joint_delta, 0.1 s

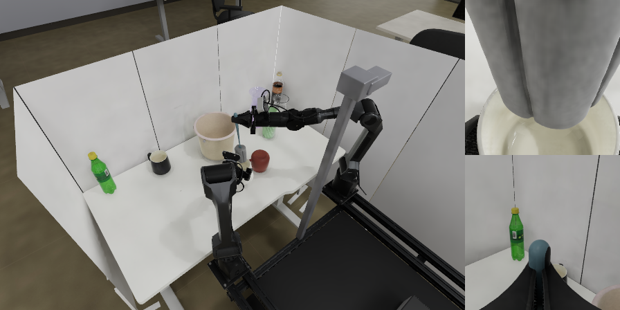R joints 46 84 -62 -10 -15 7, 321 49 385, 63 77 -6, 77 -63 2, 1. L joints -26 99 -37 64 -38 -39, 291 32 119, 33 -78 -53, -88 -45 12, 87. Camera -351 527 1049, 57 -39 -72, -57 -82 0

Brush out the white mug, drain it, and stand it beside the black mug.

R502504491467528521499 L500497500492499503459
